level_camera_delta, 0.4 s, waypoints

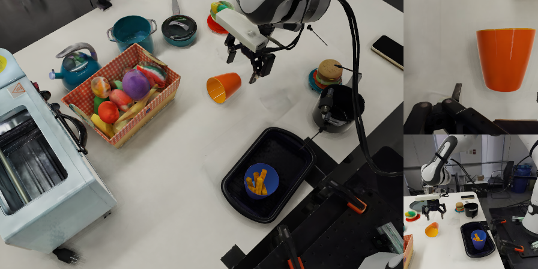R 103 697 547, -22 95 -21, -62 3 78, 88. Camera 766, 0 89 45, 100 1 0

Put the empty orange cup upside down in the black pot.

R496511518466498545500
